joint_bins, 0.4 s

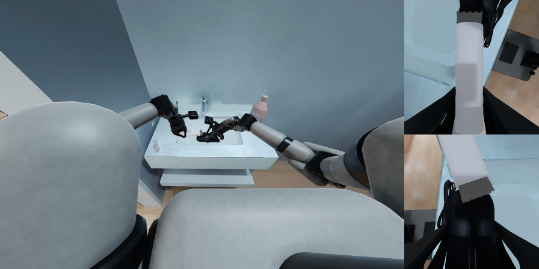R joints -25 31 -39 -103 2 30 -59, 515 27 82, 2 71 -71, 100 -4 -1, 58. L joints -36 56 -39 -124 -2 62 -65, 490 160 137, 9 -25 -96, -95 -31 -1, 34. Torso joints 662. Base. Camera 64 62 569, 70 0 -72, 0 -100 0

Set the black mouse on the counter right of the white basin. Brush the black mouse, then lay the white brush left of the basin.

128 128 128 128 128 128 128 50 133 141 136 130 135 117 124 0 128 128 128 128
